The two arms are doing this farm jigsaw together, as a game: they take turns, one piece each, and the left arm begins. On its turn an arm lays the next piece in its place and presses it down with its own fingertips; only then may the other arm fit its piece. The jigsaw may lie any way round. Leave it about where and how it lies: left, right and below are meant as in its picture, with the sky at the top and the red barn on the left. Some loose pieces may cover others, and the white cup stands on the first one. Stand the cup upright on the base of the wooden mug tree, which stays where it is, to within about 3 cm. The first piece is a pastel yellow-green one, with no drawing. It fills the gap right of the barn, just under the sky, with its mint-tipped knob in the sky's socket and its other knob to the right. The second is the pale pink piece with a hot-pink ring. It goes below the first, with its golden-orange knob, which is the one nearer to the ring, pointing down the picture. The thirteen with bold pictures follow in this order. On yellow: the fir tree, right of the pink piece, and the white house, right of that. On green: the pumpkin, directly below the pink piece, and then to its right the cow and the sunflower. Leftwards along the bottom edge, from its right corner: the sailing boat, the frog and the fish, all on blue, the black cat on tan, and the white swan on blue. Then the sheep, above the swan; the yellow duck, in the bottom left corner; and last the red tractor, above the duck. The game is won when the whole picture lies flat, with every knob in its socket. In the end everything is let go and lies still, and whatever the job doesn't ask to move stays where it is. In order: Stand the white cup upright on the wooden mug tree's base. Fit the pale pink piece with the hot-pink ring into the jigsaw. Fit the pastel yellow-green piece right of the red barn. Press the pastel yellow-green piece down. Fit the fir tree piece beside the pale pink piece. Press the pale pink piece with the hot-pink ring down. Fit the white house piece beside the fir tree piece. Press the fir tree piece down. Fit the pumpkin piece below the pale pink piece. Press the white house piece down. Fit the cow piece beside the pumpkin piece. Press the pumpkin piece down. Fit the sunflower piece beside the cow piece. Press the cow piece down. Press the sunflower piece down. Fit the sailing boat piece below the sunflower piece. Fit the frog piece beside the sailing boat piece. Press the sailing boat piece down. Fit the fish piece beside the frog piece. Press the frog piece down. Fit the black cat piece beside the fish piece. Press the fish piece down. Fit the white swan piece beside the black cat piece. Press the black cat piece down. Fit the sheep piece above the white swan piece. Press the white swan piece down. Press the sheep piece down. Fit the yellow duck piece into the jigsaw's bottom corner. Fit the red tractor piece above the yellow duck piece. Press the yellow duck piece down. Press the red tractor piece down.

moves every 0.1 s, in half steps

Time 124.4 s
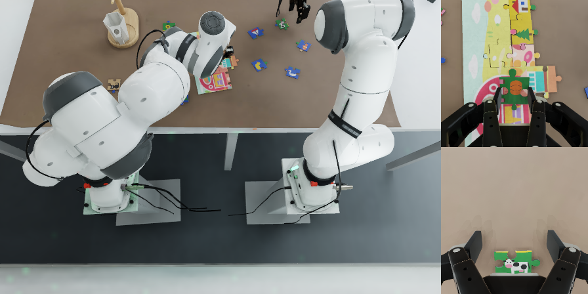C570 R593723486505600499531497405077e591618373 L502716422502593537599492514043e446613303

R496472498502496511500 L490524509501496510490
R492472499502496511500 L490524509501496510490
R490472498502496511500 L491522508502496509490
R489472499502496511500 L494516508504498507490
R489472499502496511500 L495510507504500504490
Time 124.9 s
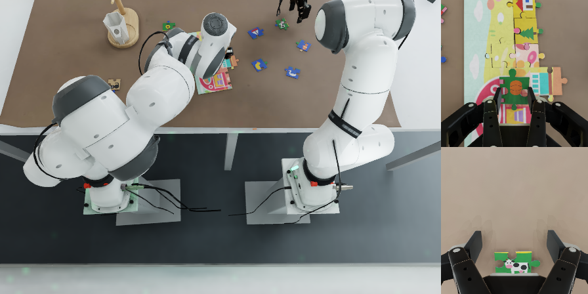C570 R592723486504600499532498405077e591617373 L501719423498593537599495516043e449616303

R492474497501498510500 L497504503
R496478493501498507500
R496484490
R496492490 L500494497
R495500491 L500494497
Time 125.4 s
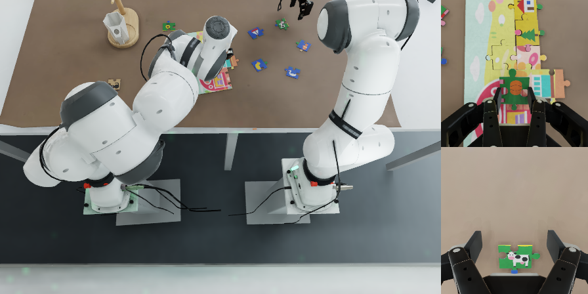C570 R592719487500600500533500406077e592616372 L501719424496592539599497517043e451618301

R495506491 L500496497
R498508491 L500496497
R500506494 L500498494
L500498494
L502498493
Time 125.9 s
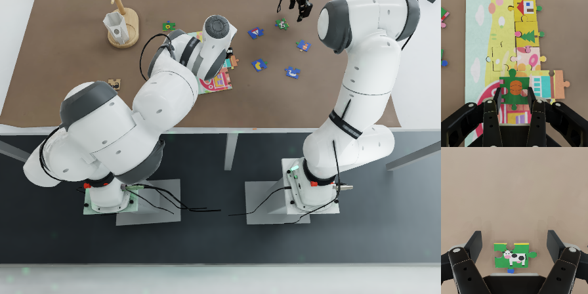C570 R592720485500600499533499406077e592616372 L501719424497592539599497516043e451618301

R501498504 L502500493
R501498504 L502500493
L502500493
L500500494
L499502496
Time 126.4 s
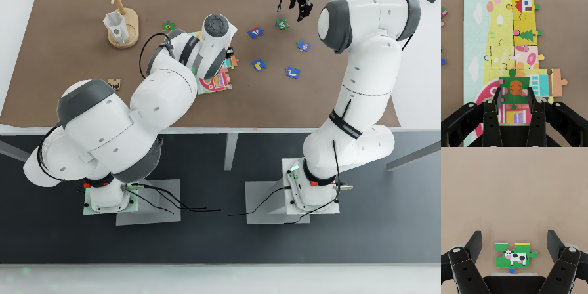C570 R592719485500600500533500406077e592616372 L502719423498593538599496516043e450617302

L496504498
L494504500
L494502500
L497502500
hold
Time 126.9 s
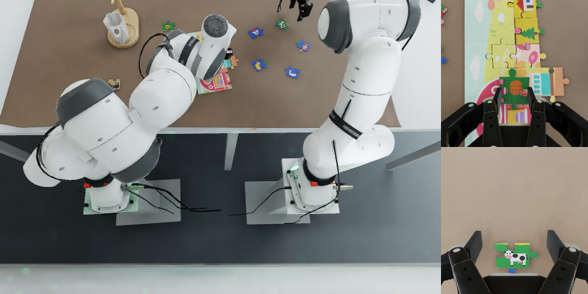C570 R592719485500600500533500406077e592616372 L501719423498593537599496516043e450617302

hold
L500498503
L501498504
R488502495 L506500510497498500490
R475502490 L513502518493498501490
R453506477 L526504533483498499490
R436508466 L540508548473498500490
R440522465 L556510563463498498490
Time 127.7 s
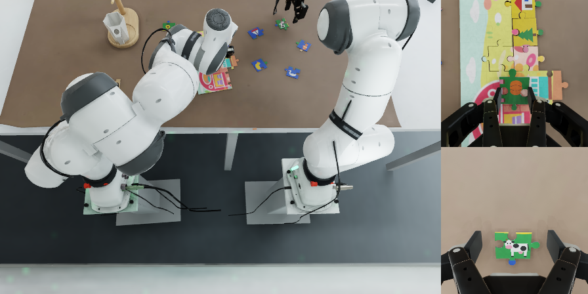C570 R585721483499600500534500406077e591615371 L503720426497595531599497517043e452617308

R451532469 L565510573458498497490
R474528477 L556506557468498497490
R491528487 L553508552470500497490
R502522493 L550514541472500498490
R503516497 L545520530476500500490
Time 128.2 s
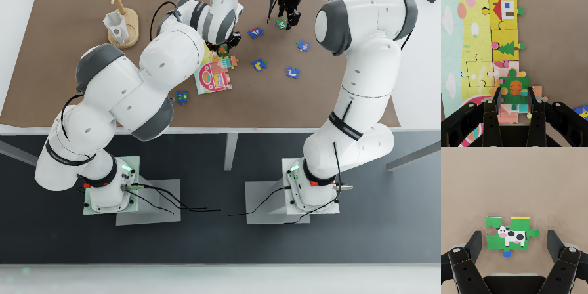C570 R580726480499600500534500406077e589614370 L511719436501599512598497518043e454621326

R503512500 L540526534479500503490
R501508501 L533532535483500505490
R501506504 L531538532484500506490
R501506504 L524538527490500506490
R501506504 L519540521493500507490
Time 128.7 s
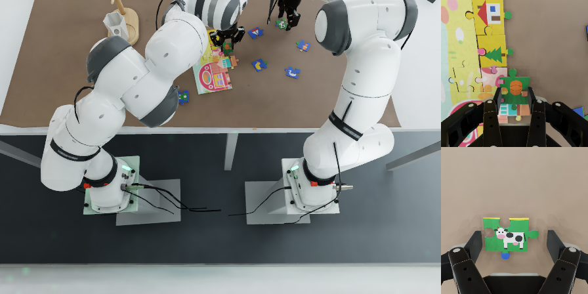C570 R580727480499600500534500406077e589614370 L515720440502600503598497518043e456625336

R501506504 L517540517493500507490
R501506504 L515538511491500505490
R503508503 L512536511493500504490
R503508503 L508532512494498505490
R505508503 L505530509494498505490
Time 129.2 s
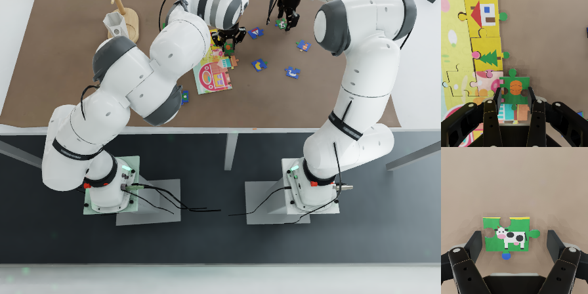C570 R580728480499600500533500406077e589614370 L516722441502600502598498518043e457628338

R505506503 L505528506496500504490
R503504503 L507528505496500504490
R503502503 L507528505496500504490
L507530505496500504490
L507528507
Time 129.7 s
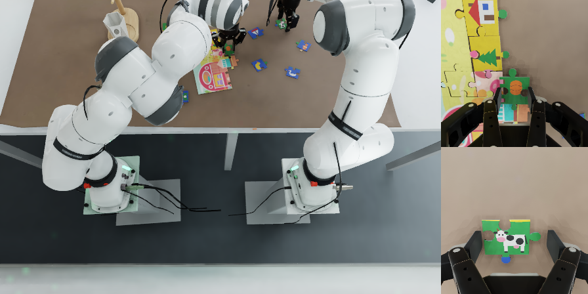C570 R580729480500600500533500406077e588615370 L516724441501600500598499519043e458629339

L505522509
L505514506
L503508503
L504504502
L501504501
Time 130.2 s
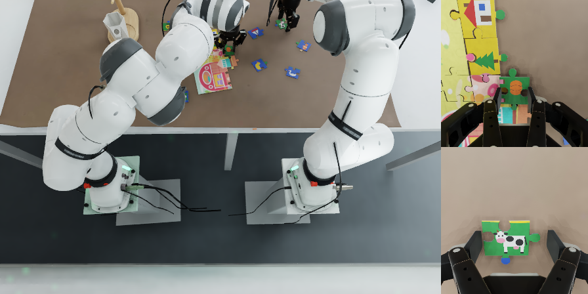C570 R581729480500600500533500406077e588615370 L517726442500600500598500518043e459631340

L501504501
L501506501
L501506501
L501506501
hold
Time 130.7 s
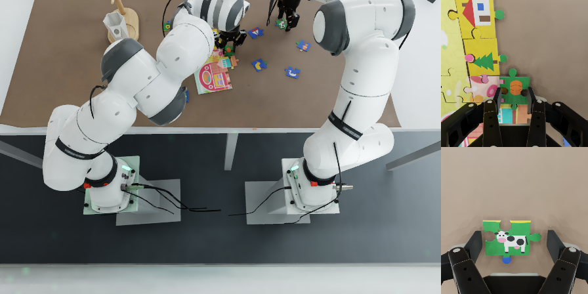C570 R580728480500600500533500406077e588615370 L517727442500600500598500518043e460632340

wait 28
L500498497500498500490
hold
hold
hold
hold
hold
hold
hold
hold
hold
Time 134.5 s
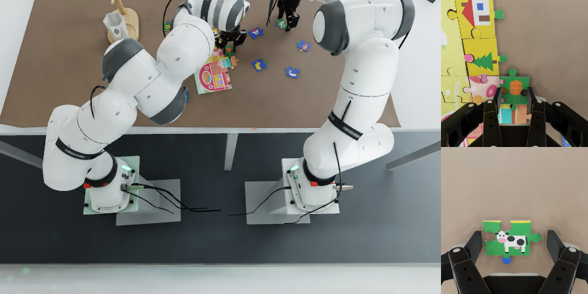C570 R580729480500600500533500406077e588615371 L517727442500600500598500519043e460632340

hold
hold
hold
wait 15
R500502500500502500479 L499500501500500500514
R500502500500502500479 L499500501500500500510
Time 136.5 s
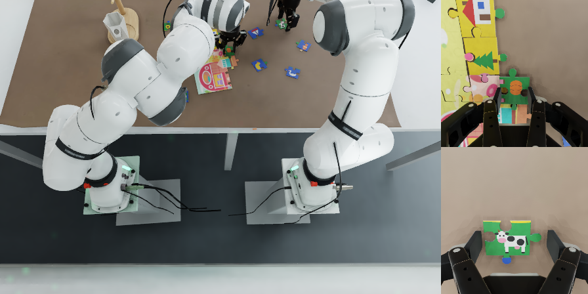C570 R580728480500600500533500406070e588615371 L517727441500600500598500519048e460632340

R500502500500500500480 L499500501500500500510
R501502499500500500492
R500502497500500500492
R501502499500500500492
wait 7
L501490501
L501478501
R499498499 L503478497
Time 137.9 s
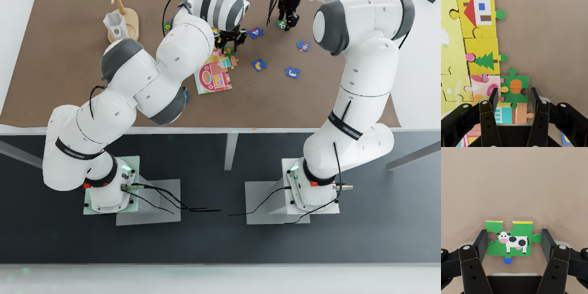C570 R581728480500600500532500405064e588615371 L517726442500600500598500519053e459632340

R499494499 L505480493
R499484499 L503490492500502503467
R499474499 L501498492500500503467
R499464499 L498504494501500504467
R499454499 L496508496500500506484
